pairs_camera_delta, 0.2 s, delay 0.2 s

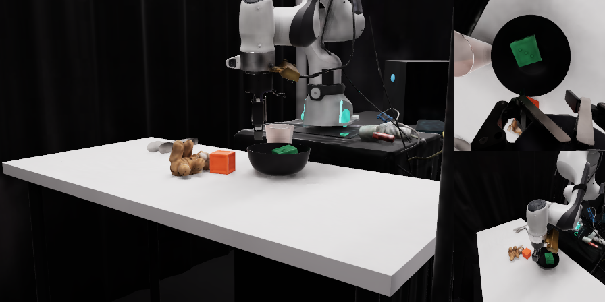R 82 -45 1330, 2 96 29, -4 29 -95, 72. Camera 325, -1 -98 -19

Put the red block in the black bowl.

position x=-53 y=-10 z=+27 rotation rx=-3.5 ry=+13.1 rz=+3.7 grip=+11
